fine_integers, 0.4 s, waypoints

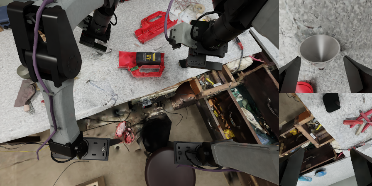R 323 -209 157, 24 4 -97, 97 -8 24, 86. L 439 199 44, 2 51 -86, 100 -4 0, 82. Camera 52 0 543, 31 3 -95, 4 -100 -2
32334,-20860,15708,21943,20305,3169,8638,43860,19893,4384,-19640,-18844,-5370,8155

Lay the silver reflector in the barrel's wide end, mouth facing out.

32332,-20860,15707,21974,20284,3168,8644,43178,19985,3883,-19604,-18596,-4999,8134
